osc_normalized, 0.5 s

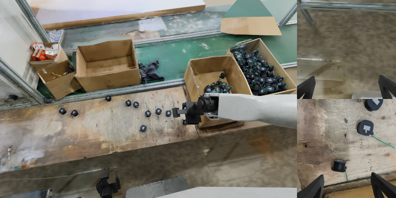R 443 -205 114, 22 18 -96, 97 -12 20, 64. L 261 288 -215, 69 0 -72, 1 -100 0, 89. Base. Head -12 58. Camera 167 47 837, 50 -10 -86, -21 -98 -1

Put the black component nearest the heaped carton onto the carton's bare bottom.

[0.039, -0.060, -0.139, -0.015, 0.039, -0.014, -0.44, 0.000, 0.000, 0.000, 0.000, 0.000, 0.000, -0.98, 0.000, 0.000, 0.000, 0.000, 0.000]
